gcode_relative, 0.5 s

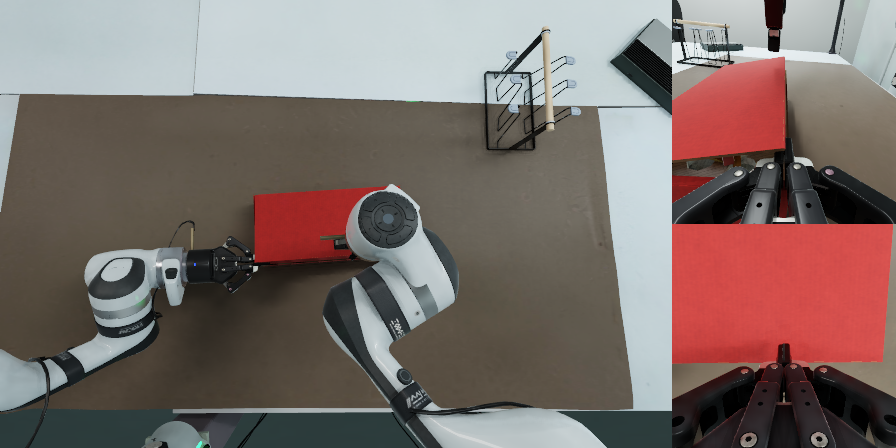R 524 -64 155, 2 -1 -100, 8 -100 1, 0. L 483 156 93, 7 -98 -20, -99 -9 6, 4. Camera 458 11 882, 15 -2 -99, 1 -100 2

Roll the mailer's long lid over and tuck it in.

T1 G91 G1 X-0.6 Y0.1 Z-1.4 A0.0 B0.0 C0.0 S0.0
T2 G91 G1 X-0.1 Y0.7 Z0.1 A-0.1 B0.3 C0.2 S0.3
